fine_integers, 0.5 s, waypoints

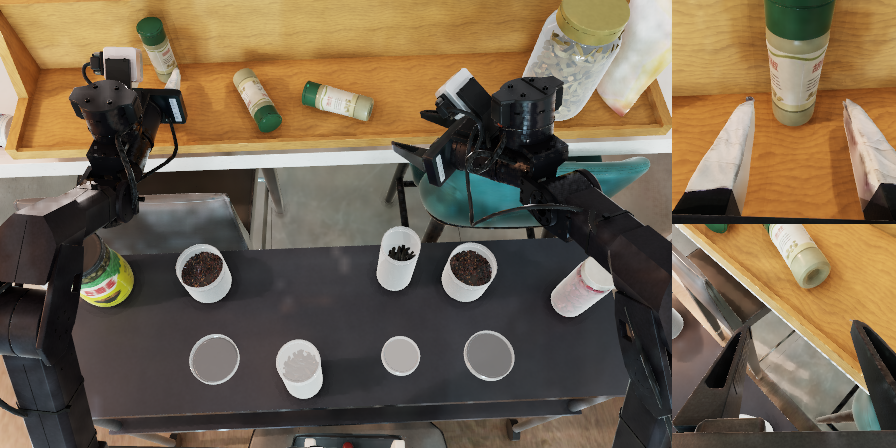R 463 -79 145, 57 71 -41, 77 -63 -4, 66. L 575 299 130, 98 -1 -20, -1 -100 0, 52. Camera 6 15 776, 45 1 -89, 2 -100 -1
46279,-7885,14500,-20818,-9555,-13222,6618,57483,29916,12982,24263,-96,19865,5209

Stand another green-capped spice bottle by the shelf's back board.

52769,-3298,11483,-19390,-10551,-13401,6738,57451,29932,13198,24267,-96,19850,5288
